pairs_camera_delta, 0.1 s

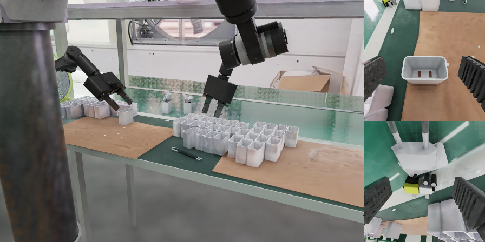R 111 -28 1130, -31 92 23, 46 35 -82, 72. L -226 -65 1111, 69 72 -8, -41 30 -86, 79. Camera 366, 0 -95 -32

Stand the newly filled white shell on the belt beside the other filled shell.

R: position x=-6 y=+10 z=+7 rotation rx=-1.5 ry=+0.8 rz=-4.0 grip=-3 | L: position x=-1 y=+17 z=+6 rotation rx=-0.4 ry=+0.7 rz=-0.7 grip=+1
